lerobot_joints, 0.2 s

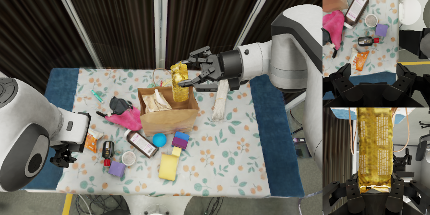R joints 8 9 -15 -114 73 82 8, 529 -59 403, -15 97 -21, -99 -16 -3, 50. L joints -1 -39 0 -154 1 113 44, 329 246 301, -2 1 -100, -100 2 2, 85. Camera 217 -27 898, 38 4 -92, 7 -100 -2
{"right_j1.pos": 8.1, "right_j2.pos": 8.9, "right_j3.pos": -15.1, "right_j4.pos": -113.8, "right_j5.pos": 73.2, "right_j6.pos": 82.2, "right_j7.pos": 7.5, "right_grip.pos": 59, "left_j1.pos": -0.5, "left_j2.pos": -39.4, "left_j3.pos": -0.4, "left_j4.pos": -153.8, "left_j5.pos": 0.6, "left_j6.pos": 112.9, "left_j7.pos": 44.5, "left_grip.pos": 100}

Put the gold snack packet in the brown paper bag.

{"right_j1.pos": 7.8, "right_j2.pos": 11.0, "right_j3.pos": -15.3, "right_j4.pos": -114.3, "right_j5.pos": 73.1, "right_j6.pos": 82.3, "right_j7.pos": 5.0, "right_grip.pos": 58, "left_j1.pos": -0.5, "left_j2.pos": -39.4, "left_j3.pos": -0.4, "left_j4.pos": -153.8, "left_j5.pos": 0.6, "left_j6.pos": 112.9, "left_j7.pos": 44.5, "left_grip.pos": 100}
